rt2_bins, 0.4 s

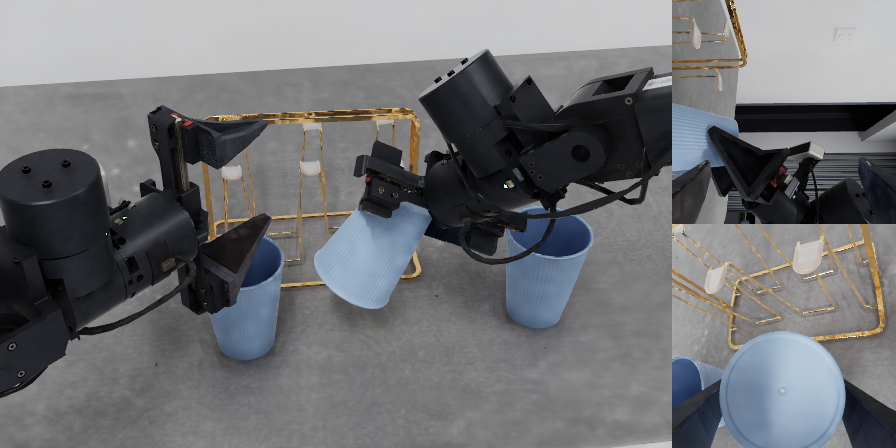R 252 -61 145, 62 39 -68, 2 -87 -49, 65. L 202 64 234, 67 -75 -1, 0 -1 100, 86. Camera -340 74 598, 79 -11 -61, -13 -99 0

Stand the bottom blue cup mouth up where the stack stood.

0 128 132 146 188 130 127 185 128 128 128 128 128 128 0
